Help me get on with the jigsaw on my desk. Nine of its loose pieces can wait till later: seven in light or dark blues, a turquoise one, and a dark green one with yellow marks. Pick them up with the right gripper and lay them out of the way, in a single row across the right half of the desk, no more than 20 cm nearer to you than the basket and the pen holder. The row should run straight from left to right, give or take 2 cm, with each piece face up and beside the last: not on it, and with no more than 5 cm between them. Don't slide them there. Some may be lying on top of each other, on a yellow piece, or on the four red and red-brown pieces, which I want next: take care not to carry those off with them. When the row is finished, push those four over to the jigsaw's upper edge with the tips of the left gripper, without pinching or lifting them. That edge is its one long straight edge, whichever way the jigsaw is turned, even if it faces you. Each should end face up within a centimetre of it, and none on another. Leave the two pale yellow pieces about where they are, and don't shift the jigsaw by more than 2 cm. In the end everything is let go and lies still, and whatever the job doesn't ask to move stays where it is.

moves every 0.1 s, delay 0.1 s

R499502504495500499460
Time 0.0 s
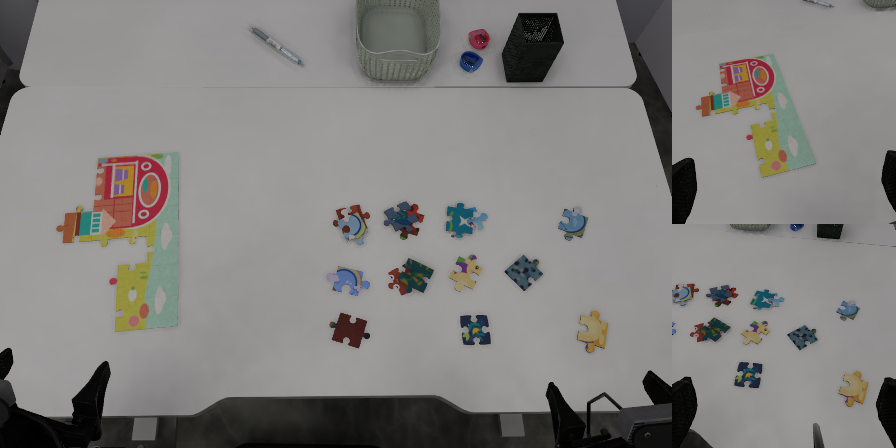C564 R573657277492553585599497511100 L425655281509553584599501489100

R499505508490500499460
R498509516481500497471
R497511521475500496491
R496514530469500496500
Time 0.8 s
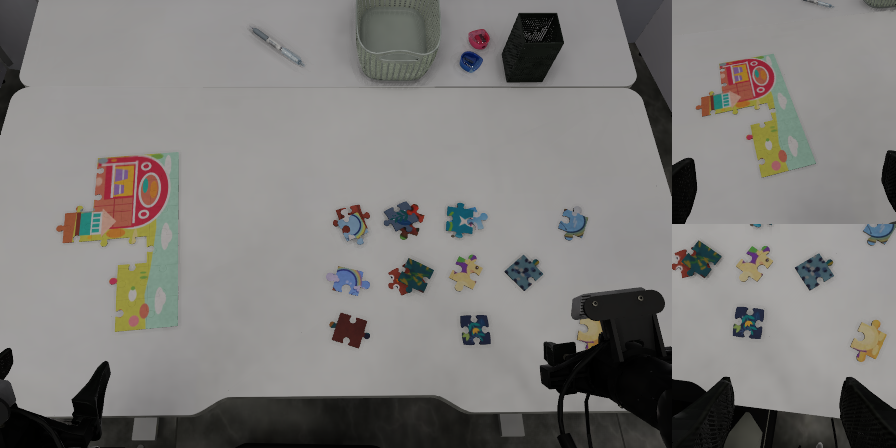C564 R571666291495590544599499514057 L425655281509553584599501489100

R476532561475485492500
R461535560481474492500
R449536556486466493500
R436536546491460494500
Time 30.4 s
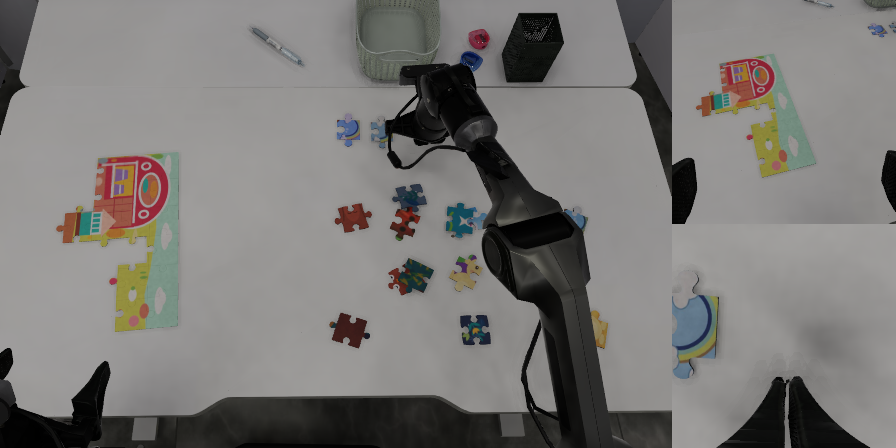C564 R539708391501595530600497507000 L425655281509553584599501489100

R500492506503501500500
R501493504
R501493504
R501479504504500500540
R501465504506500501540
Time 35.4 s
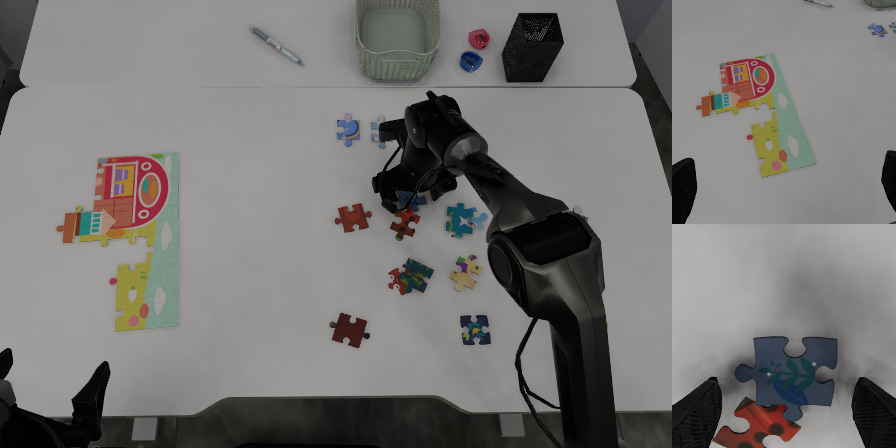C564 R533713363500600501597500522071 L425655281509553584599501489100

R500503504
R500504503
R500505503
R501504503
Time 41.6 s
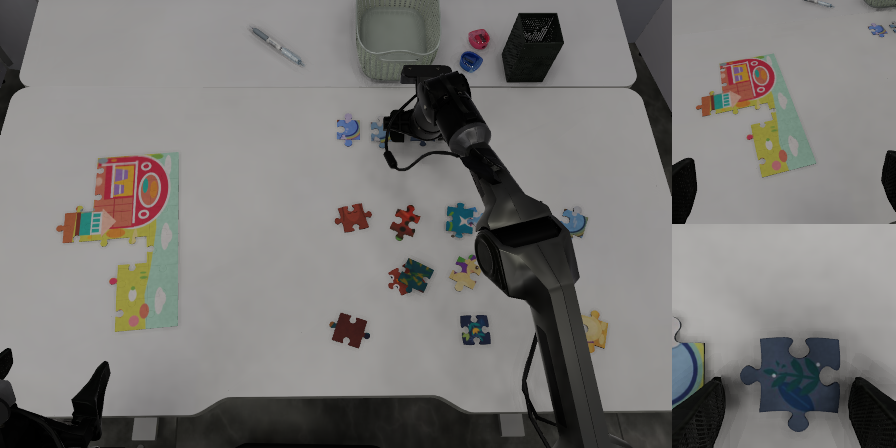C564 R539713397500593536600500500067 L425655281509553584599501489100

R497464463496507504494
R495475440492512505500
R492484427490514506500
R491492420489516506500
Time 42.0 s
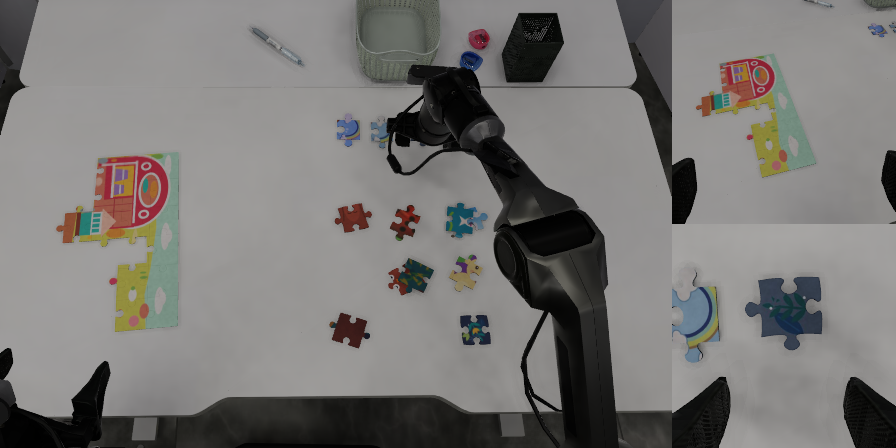C564 R539704383502595530600501492062 L425655281509553584599501489100

R491495418489517506500
R492499417489517506500
R493501417489518505500
R493505423489517504500
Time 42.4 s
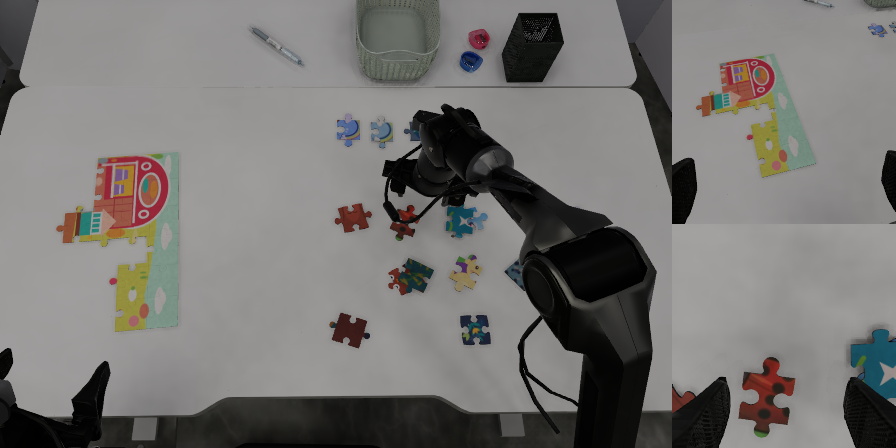C564 R536702355502599516596503474062 L425655281509553584599501489100

R493507428490516504500
R494510444492513503500
R496512456494511503500
R497516473496507502500
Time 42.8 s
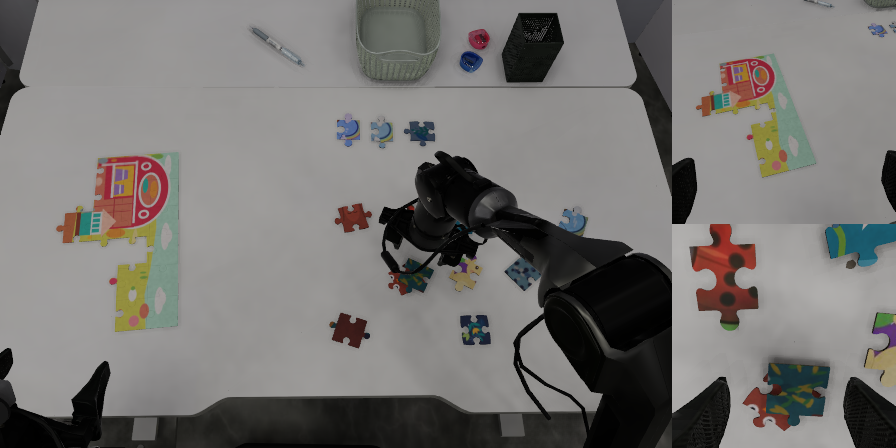C564 R534704335501600505592501460062 L425655281509553584599501489100

R499519483497504501500
R499513492
R499510495
R499506495
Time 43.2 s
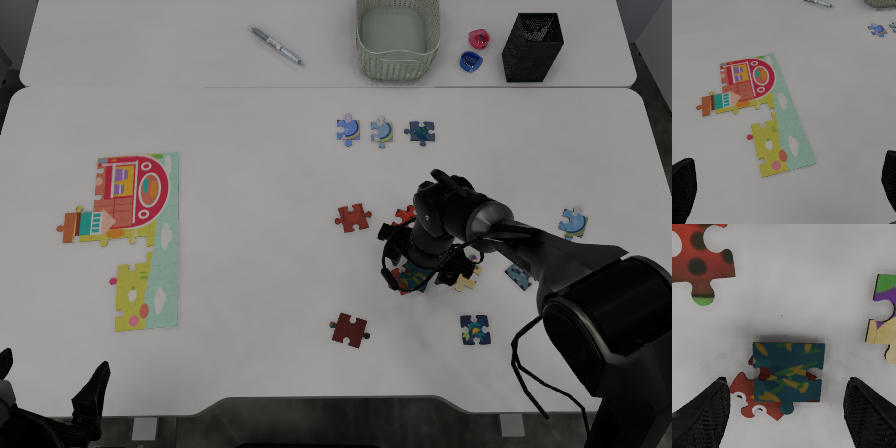C564 R534709329501600502590500455062 L425655281509553584599501489100

R500505495
R500504495
R500504495
R500504495
R500504495
R500504495
R500503496
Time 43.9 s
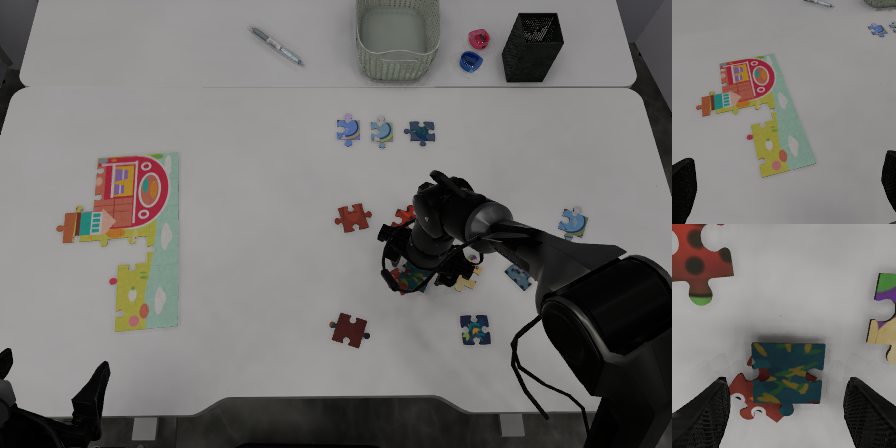C564 R534709329501600502589500455062 L425655281509553584599501489100

R500502498
hold
hold
hold
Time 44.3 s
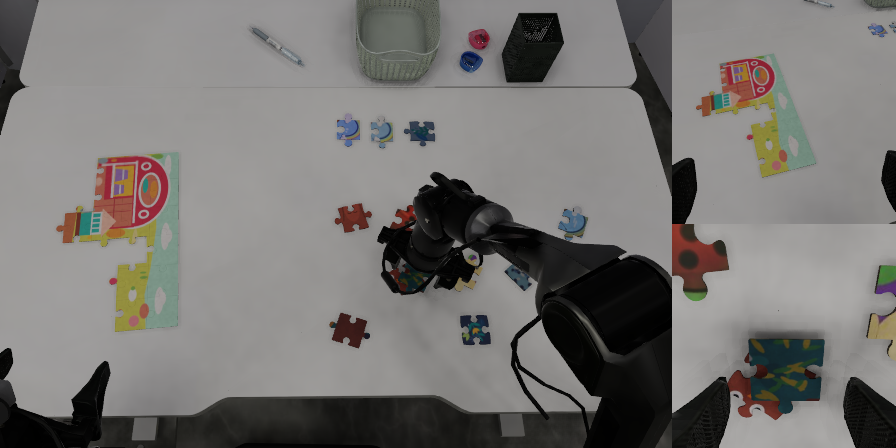C564 R534710328500600501589500455062 L425655281509553584599501489100

hold
R500504499
R500507498499500499500
R500508498
R500508499
R500508500
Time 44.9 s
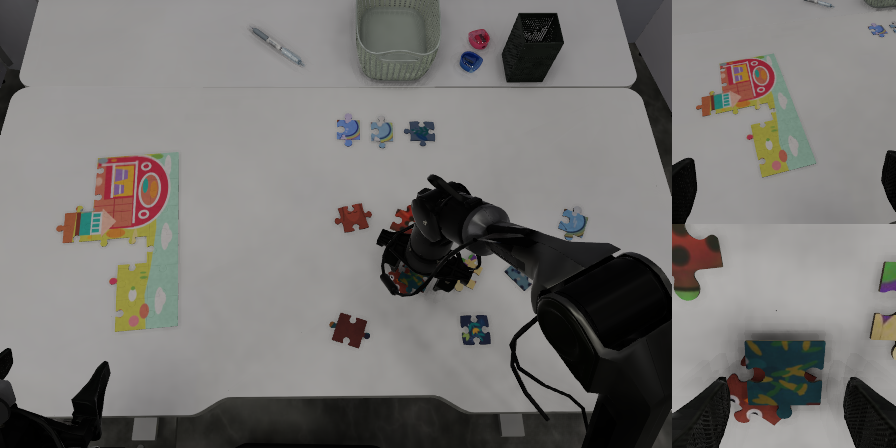C564 R534712327501600500589499454062 L425655281509553584599501489100

R500507500
R500507500
R500508500
R500506500
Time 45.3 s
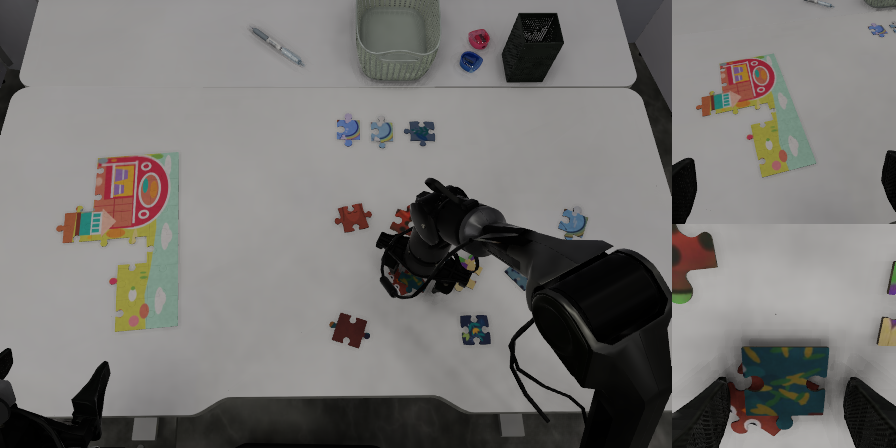C564 R533714327501600500589499454062 L425655281509553584599501489100

R500507500
R501510499
R500500500
hold
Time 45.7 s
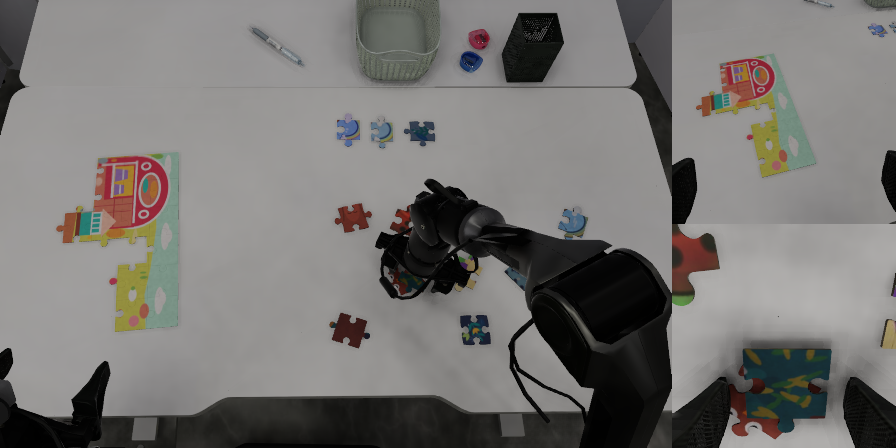C564 R533714328500600501589500454062 L425655281509553584599501489100

hold
R500499500
hold
R500499500500500500478
R500499501500500500478
R501500500500500500488
R501500499500500500495
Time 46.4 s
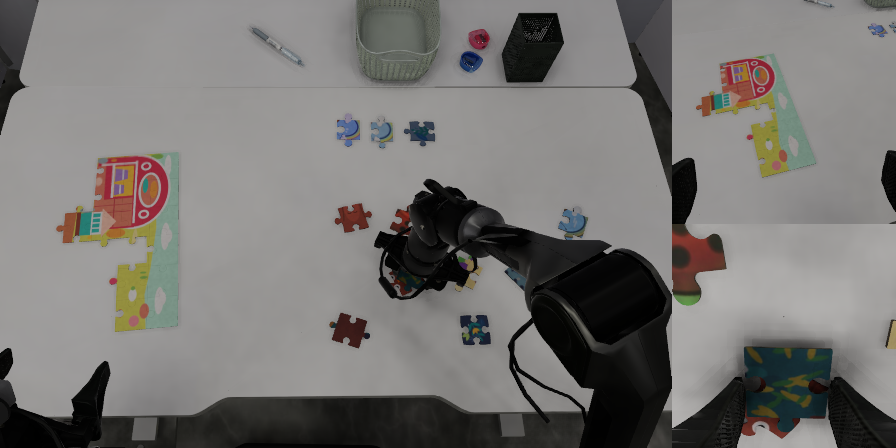C564 R533714328500600502589501454045 L425655281509553584599501489100

R501500499500500500495
R502500499499500499495
R502500498499500499505
R502500498
hold
hold
R502500499
R502500499
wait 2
R501487503501499500490
R501475506502498500490
R508463522504495500490
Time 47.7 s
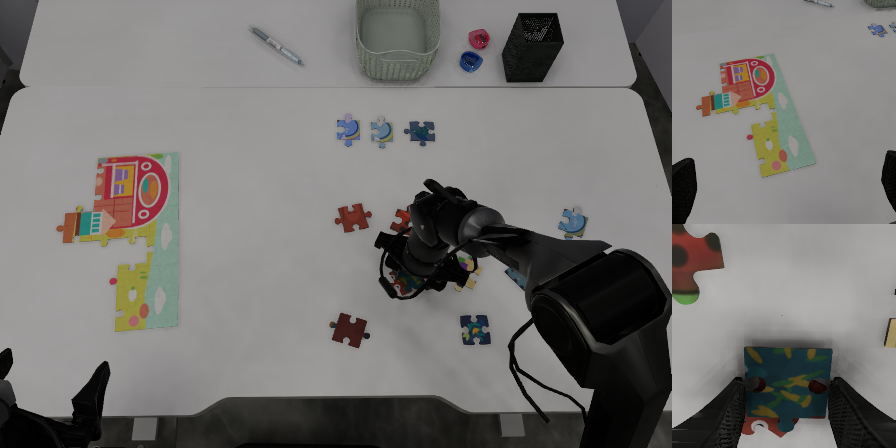C564 R533714327500600501589500454044 L425655281509553584599501489100

R513455540507492500490
R520463561509488499490
R525474572509485498490
R527484579510483497490
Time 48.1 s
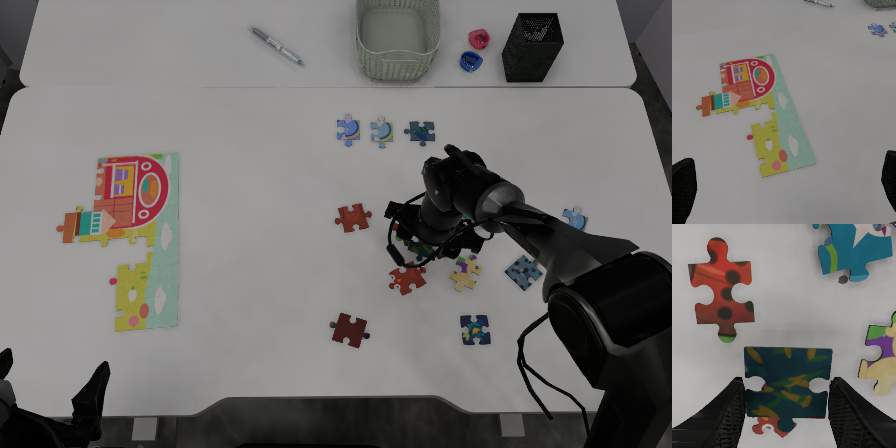C564 R537703340500600507592502461044 L425655281509553584599501489100

R528490580510483497490
R528494582510483497490
R528495582511483496490
R527499581511483496490
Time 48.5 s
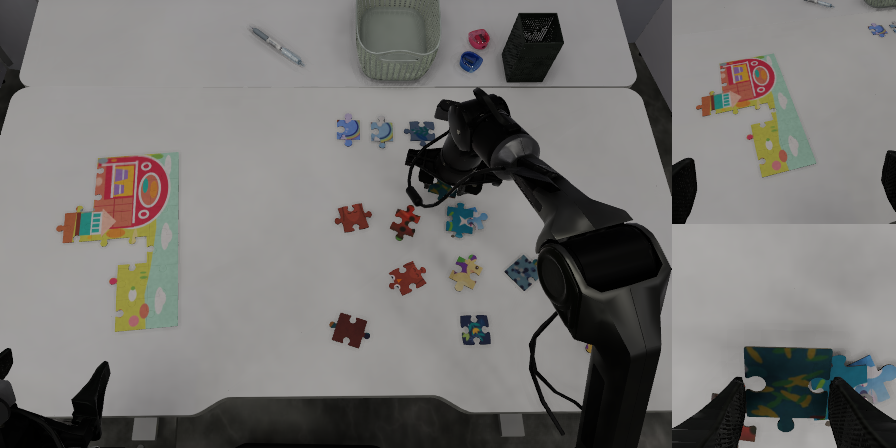C564 R546701366501598517597503478044 L425655281509553584599501489100

R526502579511483496490
R522509568509485497490
R518514557508487498490
R512517538506491499506
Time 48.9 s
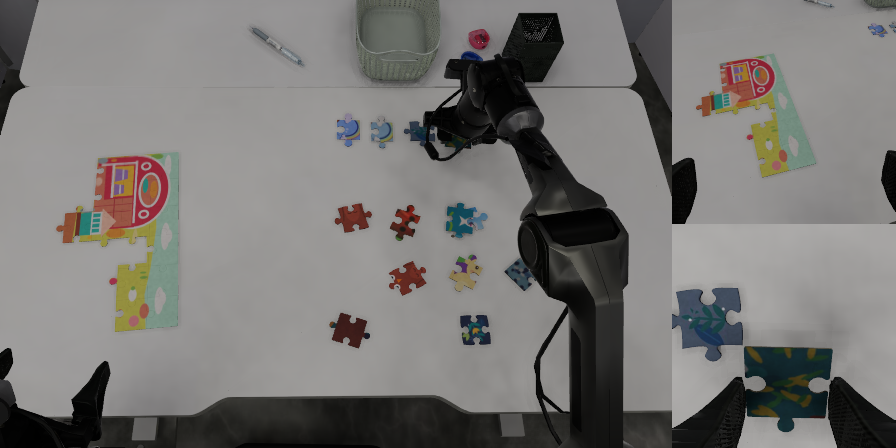C564 R554704388501596526600501493044 L425655281509553584599501489100

R506516525505494499500
R502516512503497500500
R501516505502499500500
R498509503
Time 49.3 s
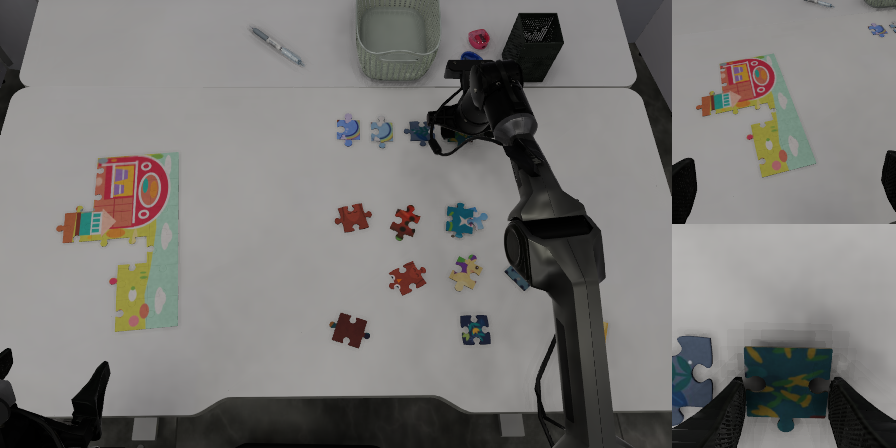C564 R557713397501596529600499500044 L425655281509553584599501489100

R494507503502500501500
R495505503501500501514
R497502503501500501511
R497501503501499501506
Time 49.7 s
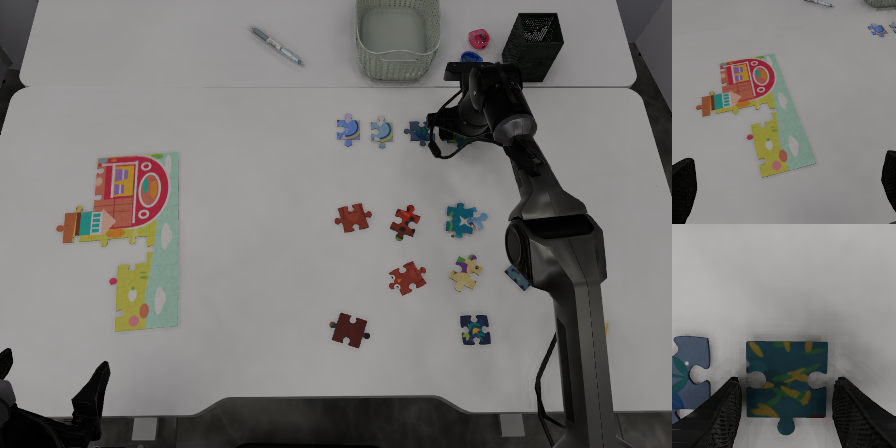C564 R557714397501596530600499500049 L425655281509553584599501489100

R497498503
R497498503
R497498503
R497498502
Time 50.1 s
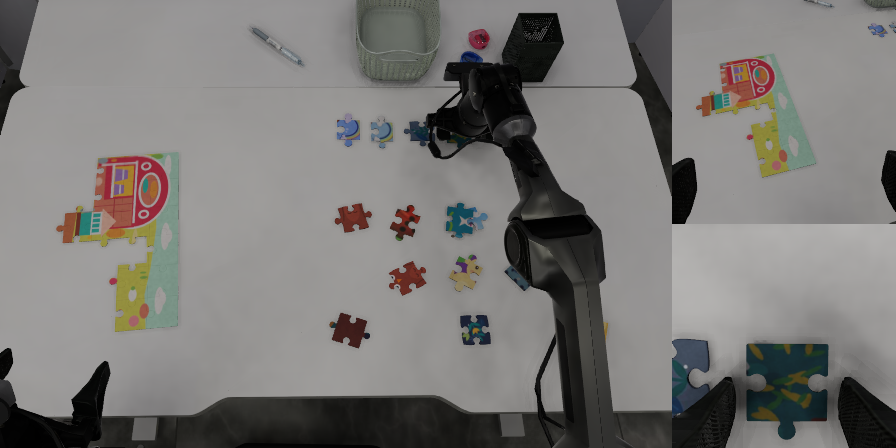C564 R557714397501595530600499500056 L425655281509553584599501489100

R498498502
R498498501
R497498502
R497498501
R498498501
R497498501
R497498501
R498498501
R498498501
R497498501
R498498501
R498498501
R498498501
R497498501
R498498501
R498498501
R498499501
R498499501
R498498501
R498498502
R498483501502500501500
R498467501
R497461480498502501500
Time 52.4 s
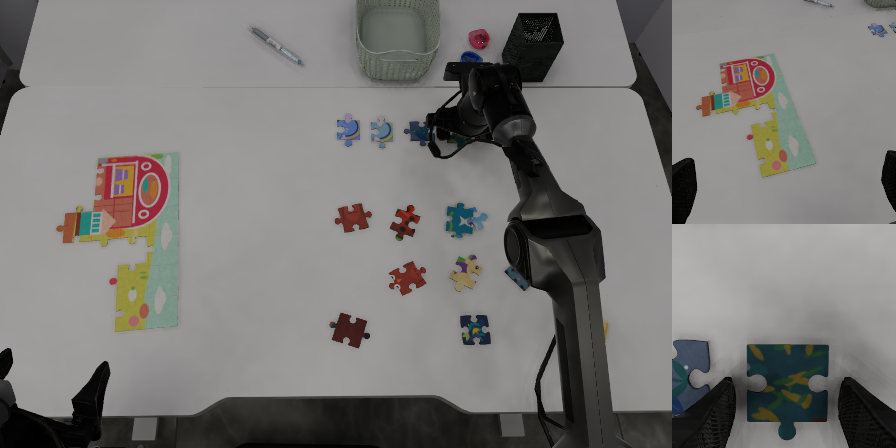C564 R557714397501596530600499500056 L425655281509553584599501489100

R496458461495503502500
R494466439491505502500
R493477428489507502500
R493489425488508502500
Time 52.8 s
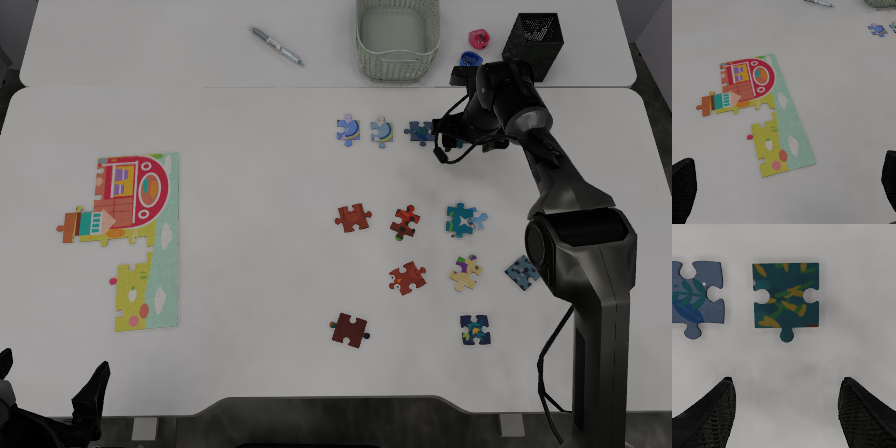C564 R557704381501598519600499496056 L425655281509553584599501489100

R494496427488508502500
R494503443491506502500
R495506458494505502500
R496512478497503501500
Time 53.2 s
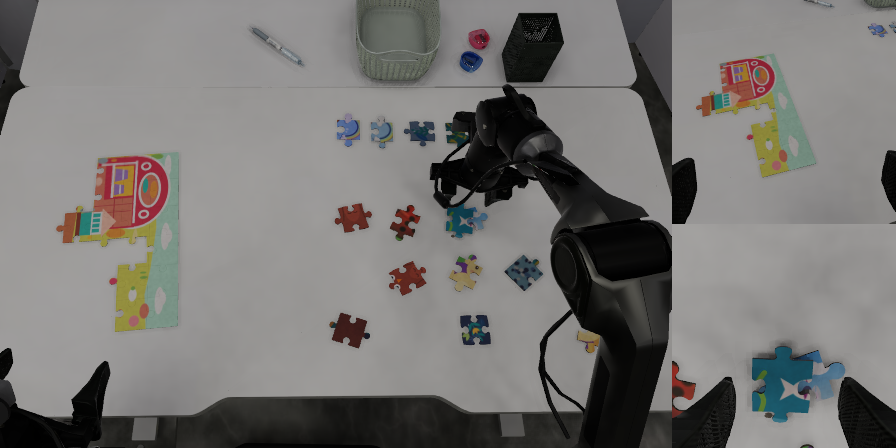C564 R555705357501600503599499489056 L425655281509553584599501489100

R497516490
R497510499
R497504502
R497500503
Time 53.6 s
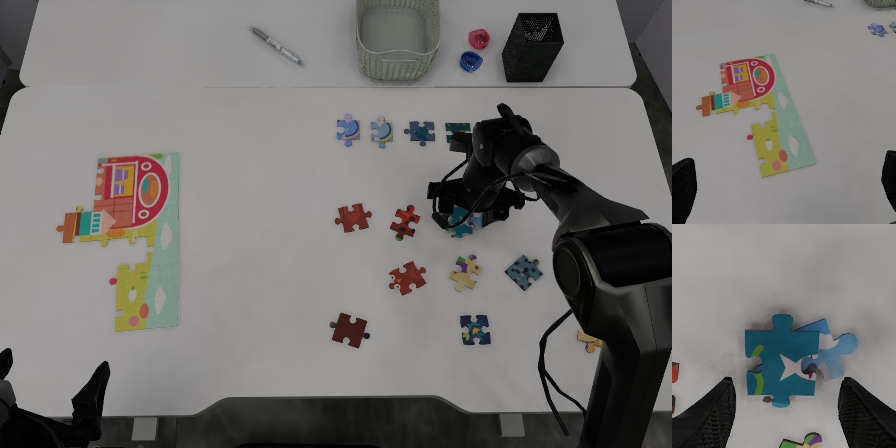C564 R554709352501600500599499487056 L425655281509553584599501489100

R497499503
R498499503
R498499503
R498499503
R498499503
R498499503
R498499503
R498499502
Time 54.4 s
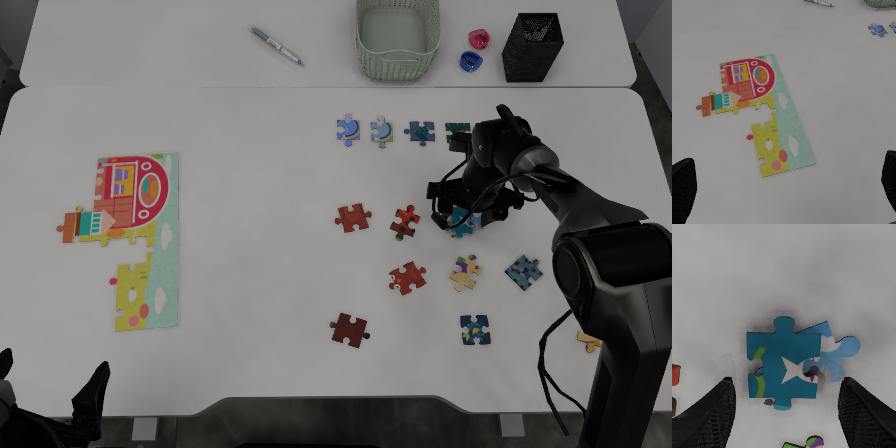C564 R554710352501600501599499487056 L425655281509553584599501489100

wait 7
R500502501499500500500
R500506500499501499500
R500507499
R500508498
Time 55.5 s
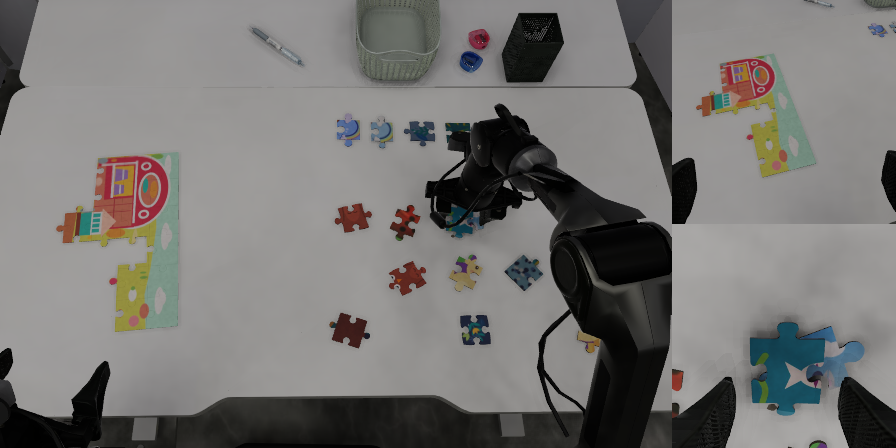C564 R554710353501600501599499486056 L425655281509553584599501489100

R500508499
R500508499
R501509498
R501510497
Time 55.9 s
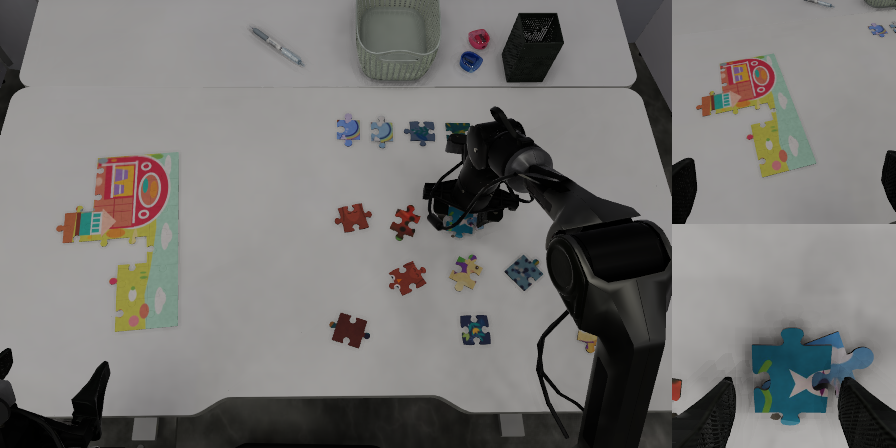C564 R553712353501600501599500485056 L425655281509553584599501489100

R502508497
R502509496
R502510496
R502509495
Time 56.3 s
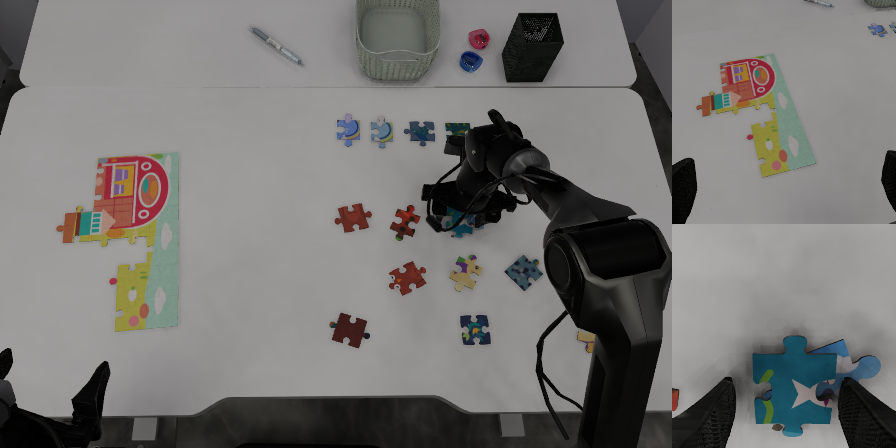C564 R553714354500600502599500485056 L425655281509553584599501489100

R502510495
R502513495
R500500500500500500500
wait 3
R500501499500500500483
R500501499500500500483
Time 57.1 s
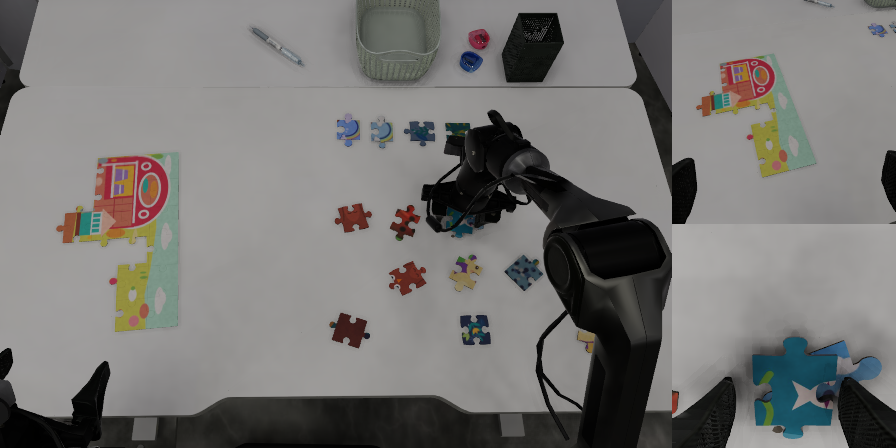C564 R553714354500600502599500485052 L425655281509553584599501489100

R500502499500500500491
R501502499
R500502498
R501502498
R501502498499500500506
R501502498
R501502498
R501502498
R501502498
R501501498
R501501498
R501501498
R501501498
R501501498
R501501498
R501501498
R501501499
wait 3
R500487502501499500490
R500473504
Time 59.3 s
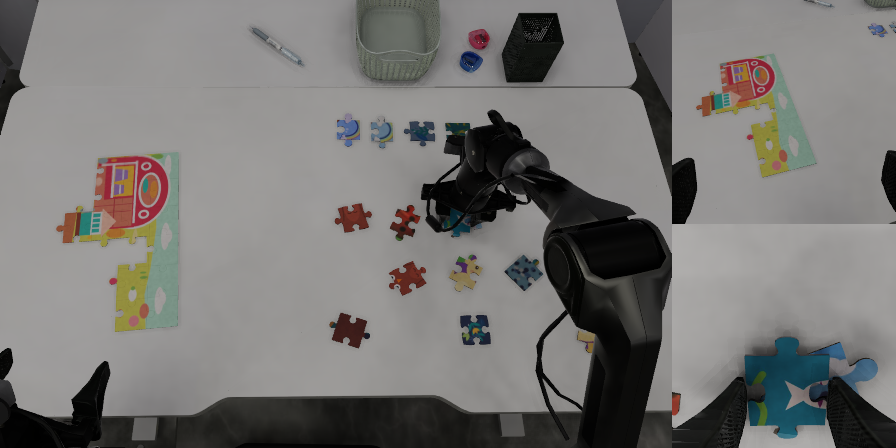C564 R553714354500600503599500485043 L425655281509553584599501489100

R510464520504497499490
R519456536507495498490
R529461558512493498490
R536470571515492498490
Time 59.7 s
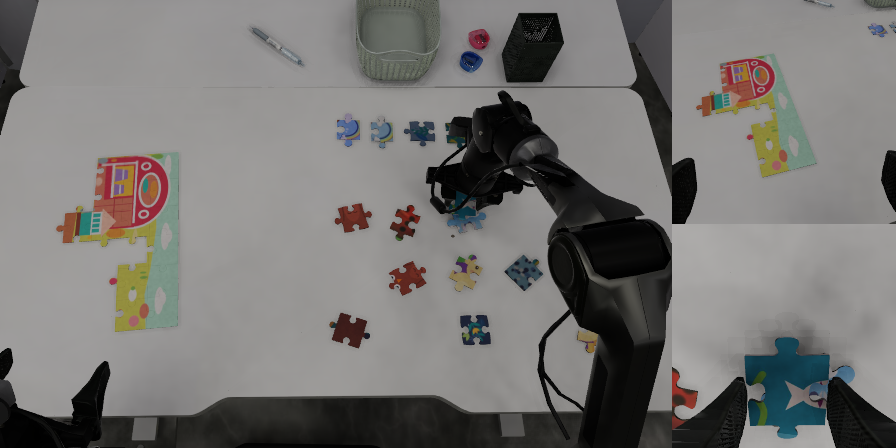C564 R554707358500600504599500487043 L425655281509553584599501489100

R538487577515492498490
R537496578515492499490
R532507568513492499490
R527515558512493498490
